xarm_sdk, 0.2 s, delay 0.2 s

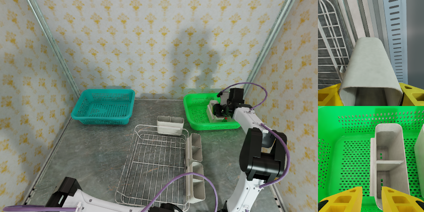R 516 -351 154, 69 10 -72, 8 -99 -7, 21. L -28 -37 142, 15 5 -99, -97 19 -14, 52. Camera -100 -41 810, 70 2 -72, 3 -100 0
right.set_servo_cartesian([516.0, -350.8, 153.5, -174.8, -43.8, 1.0])
right.set_gripper_position(192)
left.set_servo_cartesian([-28.2, -36.8, 142.0, -172.2, 4.2, -100.6])
left.set_gripper_position(471)

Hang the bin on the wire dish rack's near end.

right.set_servo_cartesian([531.1, -351.9, 133.0, -174.2, -42.4, 0.5])
right.set_gripper_position(194)
left.set_servo_cartesian([-3.8, -41.3, 143.5, -172.2, 4.3, -98.7])
left.set_gripper_position(102)
